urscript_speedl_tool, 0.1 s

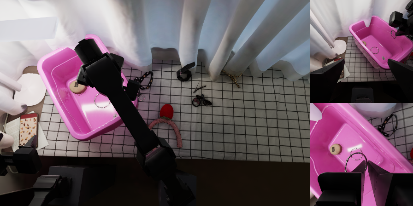R -150 649 248, -13 96 24, 94 19 -26, 3. L -354 521 55, 4 68 73, 100 0 -5, 86. Camera 859, 0 96 28, 100 0 0

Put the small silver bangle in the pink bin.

speedl(in_tool([-0.124, -0.135, 0.236, -0.29, 0.04, 0.14]), a=5) # right
rq_move(255) # right
speedl(in_tool([0.000, 0.000, 0.000, 0.00, 0.00, 0.00]), a=5) # left
rq_move(1) # left
